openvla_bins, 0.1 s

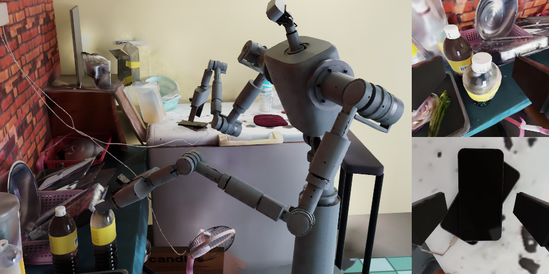R -60 -109 2410, -28 86 44, 36 -33 87, 88. L -303 200 1382, -80 39 46, 35 -32 88, 88. Base. Head -29 49. Camera 930, 0 -94 -34

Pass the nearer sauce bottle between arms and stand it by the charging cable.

128 128 128 128 128 128 254 124 130 130 128 129 129 154 128 128 128 128 128
